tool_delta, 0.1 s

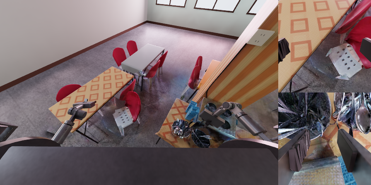R 612 914 343, -22 96 -16, -74 -6 67, 36. L -532 863 584, 0 67 74, 100 -3 2, 96. Base. Camera 1200, 0 77 64, 100 0 0

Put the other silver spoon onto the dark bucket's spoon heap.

R516502525518495477499 L500500500 B500500500
